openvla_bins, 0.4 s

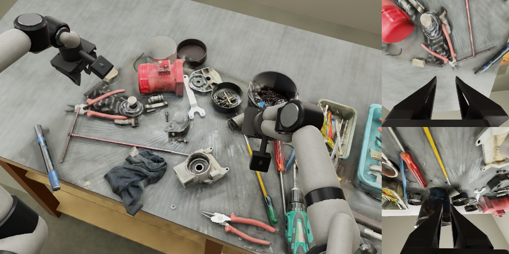R 169 0 973, -3 9 100, -99 -17 -1, 16. L -289 -134 1025, 0 52 86, -51 74 -45, 41. Camera 947, 0 -51 -86

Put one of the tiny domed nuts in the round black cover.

143 151 134 111 146 112 47 128 128 128 128 128 128 120
